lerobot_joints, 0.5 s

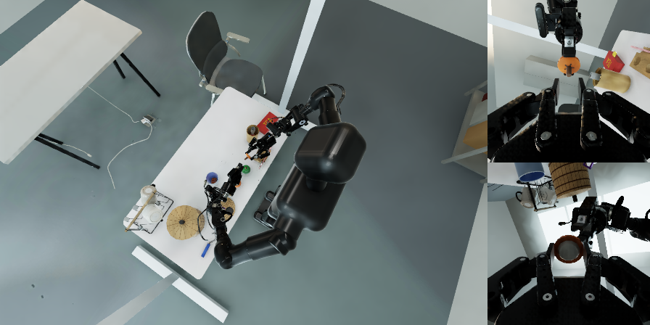R joints 55 -51 -10 101 -100 -32 21, 307 -58 277, 34 93 -12, -90 35 26, 43. L joints -41 32 -16 -75 31 -49 -27, 315 19 273, 7 -100 0, -28 -2 -96, 30. Camera 147 261 1297, 16 -25 -95, -85 -53 0
{"right_j1.pos": 54.9, "right_j2.pos": -51.2, "right_j3.pos": -10.0, "right_j4.pos": 101.4, "right_j5.pos": -99.7, "right_j6.pos": -32.4, "right_j7.pos": 21.5, "right_grip.pos": 49, "left_j1.pos": -41.4, "left_j2.pos": 32.1, "left_j3.pos": -15.9, "left_j4.pos": -74.6, "left_j5.pos": 31.2, "left_j6.pos": -48.7, "left_j7.pos": -26.7, "left_grip.pos": 34}

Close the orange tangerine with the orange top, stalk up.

{"right_j1.pos": 54.9, "right_j2.pos": -51.2, "right_j3.pos": -9.9, "right_j4.pos": 101.4, "right_j5.pos": -99.7, "right_j6.pos": -32.5, "right_j7.pos": 21.4, "right_grip.pos": 44, "left_j1.pos": -41.7, "left_j2.pos": 30.4, "left_j3.pos": -16.1, "left_j4.pos": -75.5, "left_j5.pos": 30.0, "left_j6.pos": -46.3, "left_j7.pos": -24.6, "left_grip.pos": 35}
